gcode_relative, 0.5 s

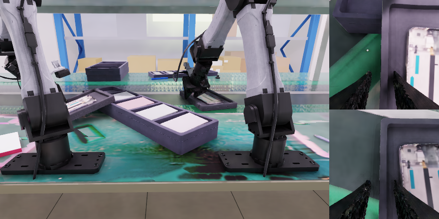R 476 -127 31, 55 17 -82, 28 -96 -1, 40. L 340 363 52, 41 -50 -77, -76 -65 2, 39. Camera -402 3 263, 95 -2 -32, -2 -100 0

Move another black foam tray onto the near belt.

T1 G91 G1 X0.2 Y-0.3 Z-0.2 A0.0 B0.1 C0.0 S34.7
T2 G91 G1 X0.6 Y1.4 Z-0.3 A0.4 B-0.4 C0.0 S33.5
